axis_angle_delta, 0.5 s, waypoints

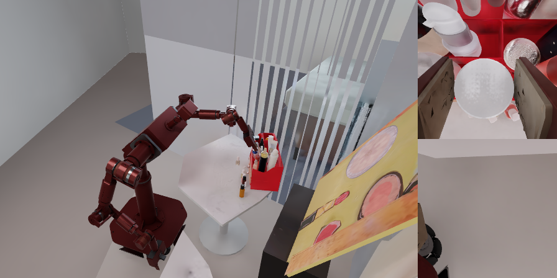R 346 -403 -326, 15 1 -99, 1 -100 -1, 74. L 770 232 260, 48 13 -87, 26 -97 0, 32. Base. Camera 982 -1236 1321, -28 77 -56, 94 34 0

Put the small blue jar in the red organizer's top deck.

left position: 0.5 0.3 -2.3; rotation: 0.69 0.68 -0.24 0.7; gripper: 0.0
base: 0.0 0.0 0.0
